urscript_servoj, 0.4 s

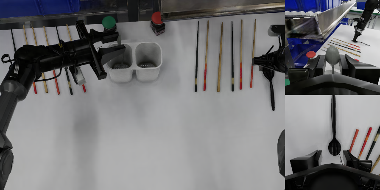R joints -13 142 -120 3 64 -15, 517 -407 39, 19 1 -98, -1 100 1, 50. L joints -11 129 -97 -87 55 -74, 516 36 190, 37 -88 -28, -91 -40 6, 25. Camera 108 -30 1019, 31 0 -95, 1 -100 0
servoj([-0.2233, 2.4785, -2.0863, 0.0573, 1.1190, -0.2564]) # right
rq_move(106) # right
servoj([-0.1925, 2.2524, -1.7002, -1.5267, 0.9628, -1.2895]) # left
rq_move(181) # left

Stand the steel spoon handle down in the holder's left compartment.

rq_move(105) # right
servoj([-0.1887, 2.3353, -1.6607, -1.5908, 0.9899, -1.1552]) # left
rq_move(255) # left
